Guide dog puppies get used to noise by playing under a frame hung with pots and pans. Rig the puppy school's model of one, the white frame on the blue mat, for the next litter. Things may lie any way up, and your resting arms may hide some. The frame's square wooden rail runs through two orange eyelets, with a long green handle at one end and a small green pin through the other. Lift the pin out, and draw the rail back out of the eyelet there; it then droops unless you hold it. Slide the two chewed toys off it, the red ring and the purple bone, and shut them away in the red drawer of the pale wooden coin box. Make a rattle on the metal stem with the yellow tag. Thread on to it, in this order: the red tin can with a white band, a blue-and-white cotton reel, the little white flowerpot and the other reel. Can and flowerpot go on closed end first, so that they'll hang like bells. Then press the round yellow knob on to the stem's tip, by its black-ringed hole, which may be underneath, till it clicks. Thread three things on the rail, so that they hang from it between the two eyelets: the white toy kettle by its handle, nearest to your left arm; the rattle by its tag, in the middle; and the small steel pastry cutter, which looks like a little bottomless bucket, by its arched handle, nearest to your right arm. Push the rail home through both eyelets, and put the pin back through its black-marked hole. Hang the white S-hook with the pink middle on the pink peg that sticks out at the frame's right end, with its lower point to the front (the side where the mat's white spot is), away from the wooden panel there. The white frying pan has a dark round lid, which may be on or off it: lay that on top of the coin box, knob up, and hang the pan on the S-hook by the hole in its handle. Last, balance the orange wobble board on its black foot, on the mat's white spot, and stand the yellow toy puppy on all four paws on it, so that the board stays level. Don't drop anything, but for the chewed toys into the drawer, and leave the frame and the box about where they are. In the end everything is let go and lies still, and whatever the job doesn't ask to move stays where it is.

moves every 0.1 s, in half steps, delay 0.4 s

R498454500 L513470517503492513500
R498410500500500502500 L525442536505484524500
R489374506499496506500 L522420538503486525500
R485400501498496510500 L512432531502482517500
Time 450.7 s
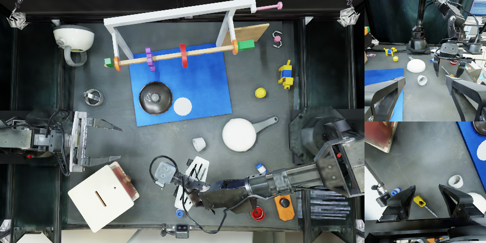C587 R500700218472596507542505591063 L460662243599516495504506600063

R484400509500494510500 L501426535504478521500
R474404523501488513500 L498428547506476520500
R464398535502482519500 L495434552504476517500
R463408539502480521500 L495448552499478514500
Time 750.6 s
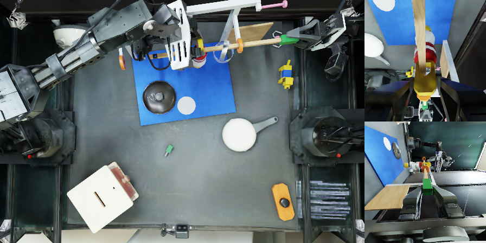C587 R565661317401499484501400501020 L513658308548588508514501401032

L511530494495500503510
L511532494493500503500
L510532494493498503500
L512532492493498503500
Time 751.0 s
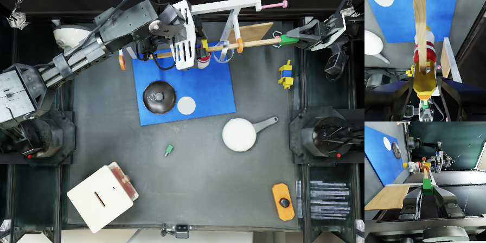C587 R565661317401499484501400501020 L514658308548587508514502401043

L512532492493500505500
L510532492495500505500
L510532492495500505500
L493502494
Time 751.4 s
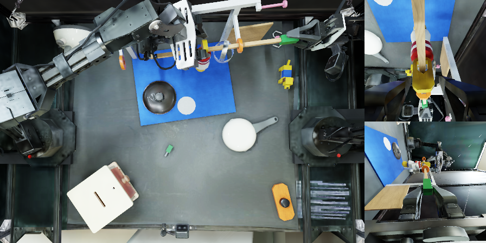C587 R565661317401499484501400501020 L515658308549587509514502401044

L477472495496500501500
L460454493498504502500
L449444491500508502500
L437462490504518509500
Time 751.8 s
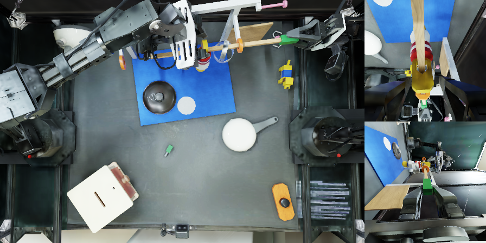C587 R565661317401499484501400501020 L514658308547588508514502401044

L428484492509524514500
L440502493507522514500
L438510501507522514500
L432512503509524514500
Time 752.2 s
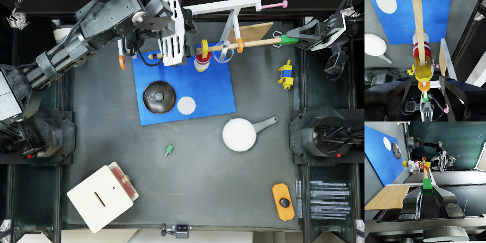C587 R565661317401499484501400501020 L505647307546588508508505400044

L435512506509522514500
L432512512510520512500
L430516513511522515500
L433516514510522512500
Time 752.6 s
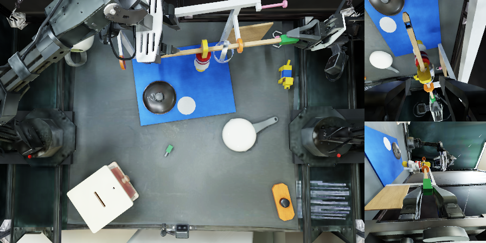C587 R565661317401499484501400501020 L493643307542590510492514401044

L431520516512522513506
L429524517513522513506
L437526517512520511500
L435528515512520511500
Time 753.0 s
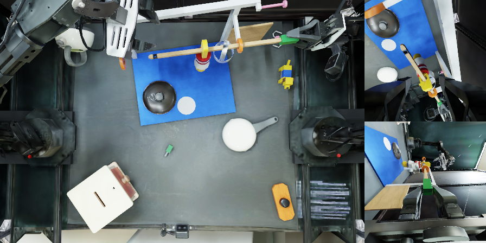C587 R565661317401499485501400501020 L479640310538591514478524406044

L431534514513522513500
L438534513512520513500
L439540509512522513500
L433546508513524515500
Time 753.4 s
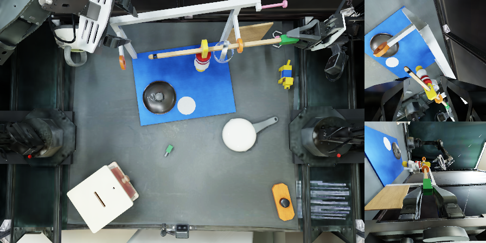C587 R565661317401499485501400501020 L466639312536591520463533413049

L445546506509520514500
L446554503509520514500
L443562500511524517500
L453556500509520514500
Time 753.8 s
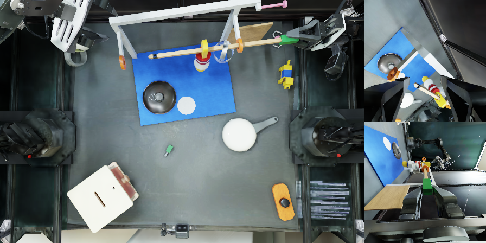C587 R565661317401499485501400501020 L453641313534590526449541424049

L451564498509520516500
L448574493510524519500
L458566495507520516500
L459572493505518515500
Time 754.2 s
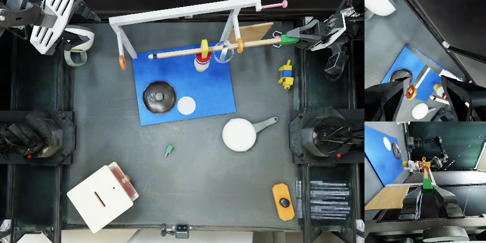C587 R565661317401499485501400501020 L442644313532589532437545437049

L455582490506522518500
L459578491506520518500
L461582491504520517500
L459588489504522519500
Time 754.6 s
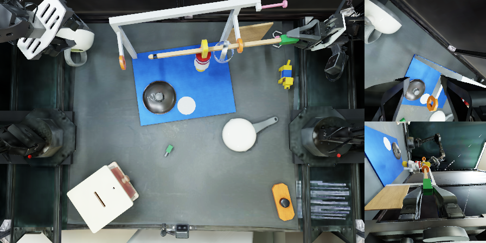C587 R565661317401499485501400501020 L433651311529588537426545450049

L461590490504520519500
L461592490504520519500
L461596490504522519500
L461596490504520519500
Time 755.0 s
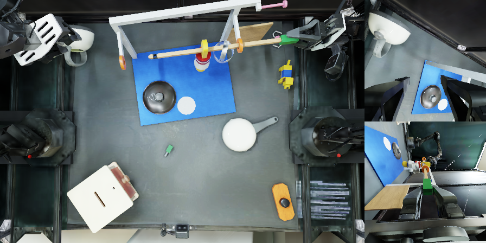C587 R565661317401499485501400501020 L425660309526587541416542466049

L459596491504518521500
L459596493504520521500
L460592493504518521500
L471576494499510514500
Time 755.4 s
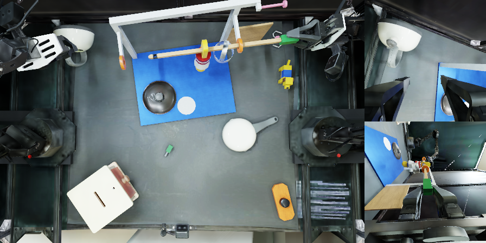C587 R565661317401499485501400501020 L417671307524586545409535480049

L477568495497508514500
L476562497497508514500
L479562495497508514500
L480556496495506511500
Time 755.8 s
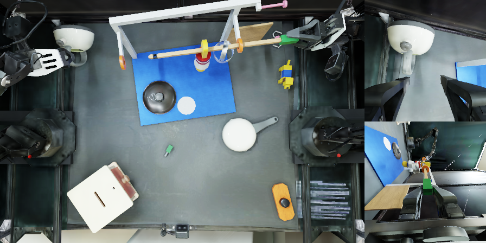C587 R565661317401499485501400501020 L410681306520584550404527493049

L485552495494506509500
L487548493494504509500
L489546494494502507500
L490544492494504507500
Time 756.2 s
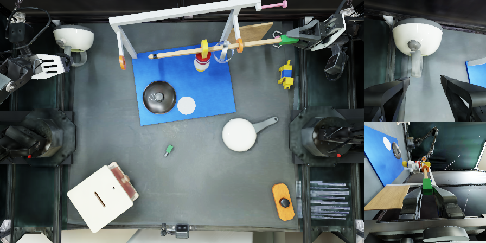C587 R565661317401499485501400501020 L407686307517583553402522498049

L487544493492504507500
L489544494492502507500
L493540492491500504500
L498536489489500504500
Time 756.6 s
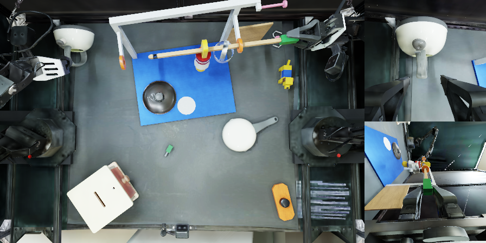C587 R565661317401499485501400501020 L404689307516582555402519501049

L500534490487500503500
L498534489487500503500
L498534489487498503500
L498534489487498503500
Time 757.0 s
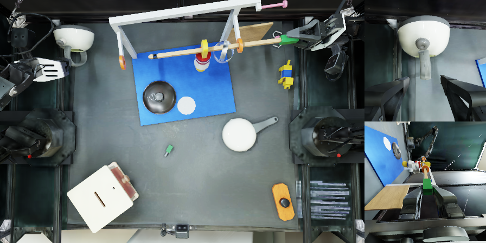C587 R565661317401499485501400501020 L403690307516581556401517503049

L500532492489500504500
L500532492489500502500
L500532492489500502500
L500532490487500503500
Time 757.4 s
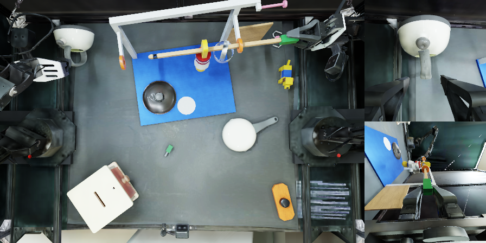C587 R565661317401499485501400501020 L403690307515582556401517503049

L500534490487498503500
L500534490487500503500
L502532492489500502500
L502530492489500502500
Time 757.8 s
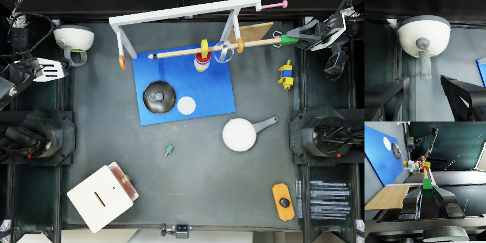C587 R565661317401499485501400501020 L403690307516582556401517503049

L500532492489500504500
L500532490487500503500
L502532490487500503500
L502532490489500502500
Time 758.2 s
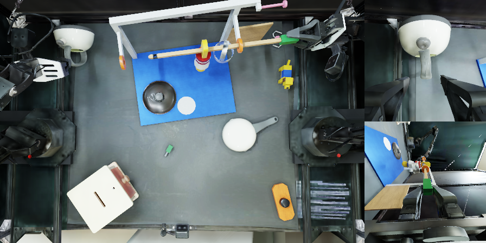C587 R565661317401499485501400501020 L403690307516582556401517503049

L500532492489500502500
L500532492489500504500
L500532492487498503500
L500532490487498503500
L500532492487498503500
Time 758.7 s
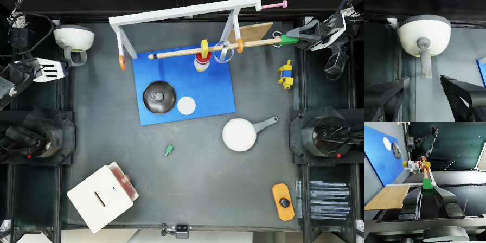C587 R565661317401499485501400501020 L403690307516582556401517503049

L502530492489500502500
L502532492489500502500
L504530493489500502500
L502532492489500502500
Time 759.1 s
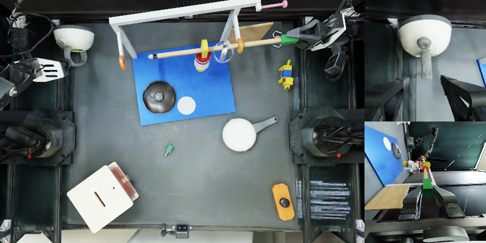C587 R565661317401499485501400501020 L403691307515582555401516502049

L500532490489500504500
L503552497485500503500
L506572501483500502500
L505588505481500502500
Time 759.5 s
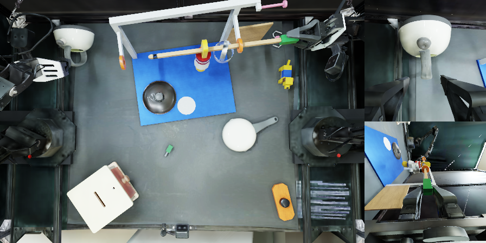C587 R565661317401499485501400501020 L403690307515582556401517503049

L503590505481500502500
L502578502483498502500
L498566498485498503500
L497550493489498504500
L494542489489498504500
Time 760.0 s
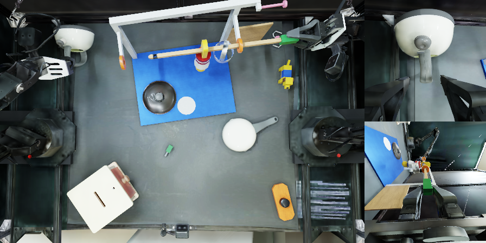C587 R565661317401499485501400501020 L404698310516583553401517503049

L495538485487498503500
L498536483487498501500
L498534483487498501460
L498534483489500502460
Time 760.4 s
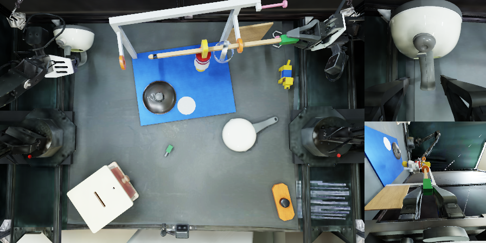C587 R565661317401499485501400501020 L404702312515584552401516503049

L499510487490500500472
L502488490492500500490
L504472493494498499490
L508466493494500499490
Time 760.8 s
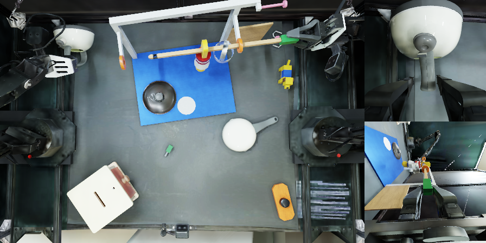C587 R565661317401499485501400501020 L404702312515584552401516503019

L511458486492502500490
L513446480492504500490
L513440476494504501490
L511440476492504500490
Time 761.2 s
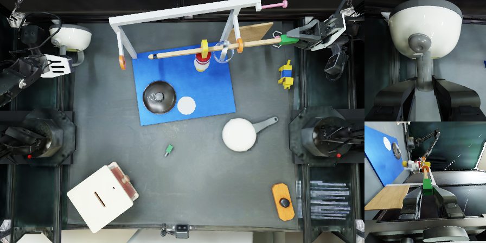C587 R565661317401499485501400501020 L404696311515584552401517502019

L511466486492502500490
L509496496492502500490
L510512500492502500490
L510516502494502501490
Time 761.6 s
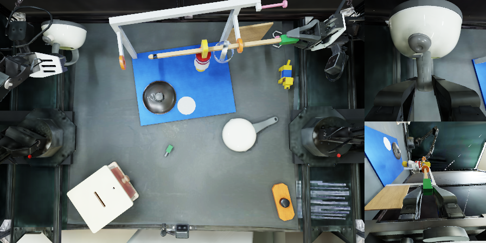C587 R565661317401499485501400501020 L404683307516584552401517504019

L509516504494500501490
L509516504494500501490
L511516505494502501490
L510516502492502500490
